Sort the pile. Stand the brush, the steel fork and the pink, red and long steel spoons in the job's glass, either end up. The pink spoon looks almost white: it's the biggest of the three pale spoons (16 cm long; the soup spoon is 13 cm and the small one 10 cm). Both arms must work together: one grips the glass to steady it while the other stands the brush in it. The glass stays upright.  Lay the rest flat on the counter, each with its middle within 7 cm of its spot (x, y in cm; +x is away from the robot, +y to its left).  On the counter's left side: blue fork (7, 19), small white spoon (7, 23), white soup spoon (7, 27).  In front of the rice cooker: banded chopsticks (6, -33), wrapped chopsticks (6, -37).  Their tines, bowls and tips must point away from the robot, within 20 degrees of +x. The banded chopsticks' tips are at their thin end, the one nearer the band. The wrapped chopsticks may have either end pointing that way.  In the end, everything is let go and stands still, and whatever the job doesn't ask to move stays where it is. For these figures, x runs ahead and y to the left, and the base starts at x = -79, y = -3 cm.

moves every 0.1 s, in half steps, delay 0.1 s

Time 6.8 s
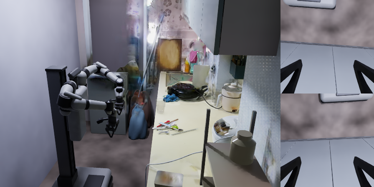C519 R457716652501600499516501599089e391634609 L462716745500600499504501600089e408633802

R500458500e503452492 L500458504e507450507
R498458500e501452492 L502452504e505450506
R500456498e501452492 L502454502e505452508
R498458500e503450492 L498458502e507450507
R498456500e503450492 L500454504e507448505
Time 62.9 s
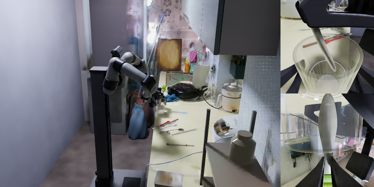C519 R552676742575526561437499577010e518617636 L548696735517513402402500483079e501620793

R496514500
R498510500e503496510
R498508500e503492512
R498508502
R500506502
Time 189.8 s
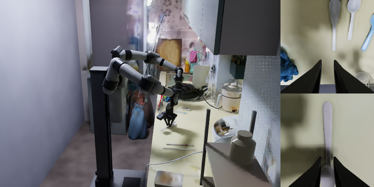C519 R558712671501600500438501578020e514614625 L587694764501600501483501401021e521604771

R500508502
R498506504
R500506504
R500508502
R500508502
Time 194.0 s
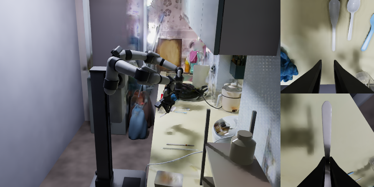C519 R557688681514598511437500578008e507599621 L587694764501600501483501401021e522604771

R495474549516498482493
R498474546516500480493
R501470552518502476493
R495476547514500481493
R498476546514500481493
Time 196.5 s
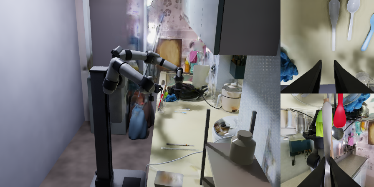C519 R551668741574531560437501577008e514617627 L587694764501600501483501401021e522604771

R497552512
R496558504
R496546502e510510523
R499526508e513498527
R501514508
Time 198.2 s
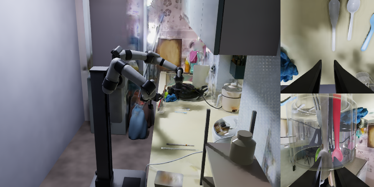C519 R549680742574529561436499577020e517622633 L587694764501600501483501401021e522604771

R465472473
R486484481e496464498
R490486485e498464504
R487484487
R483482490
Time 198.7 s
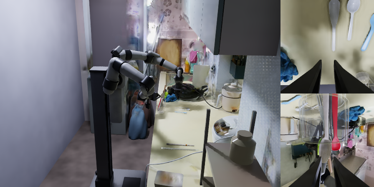C519 R543676737574529561436499577020e515615631 L587694764501600501483501401021e522604771

R487486487
R493488489
R491488493
R491490493e498478504
R491488493e499476506
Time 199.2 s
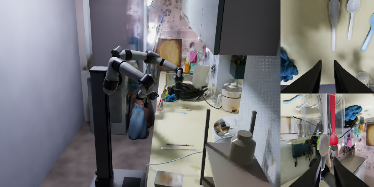C519 R541674734574529561436499577020e514612630 L587694764501600501483501401021e522604771

R493488495
R492490499
R494496499
R498496500
R500496500
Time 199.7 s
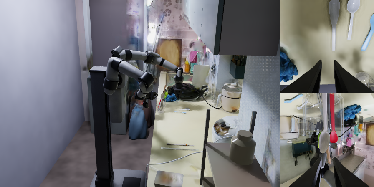C519 R539674734574529561436499577020e514610630 L587694764501600501483501401021e522604771

R498494500
R498494502
R500496500
hold
R500496500
R500496500
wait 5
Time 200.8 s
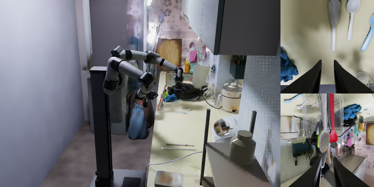C519 R539673734574529561436499577020e514610630 L587694764501600501483501401021e522604771

hold
hold
hold
hold
hold
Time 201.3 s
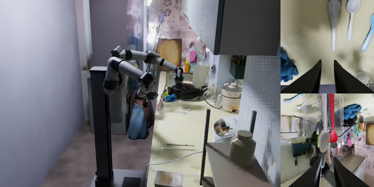C519 R539673734574529561436499577020e514610630 L587694764501600501483501401021e522604771

hold
hold
hold
hold
hold
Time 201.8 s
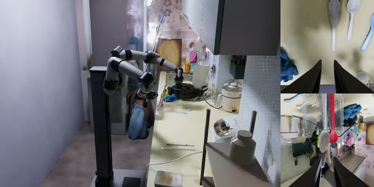C519 R539673734574529561436499577020e514610630 L587694764501600501483501401021e522604771

done
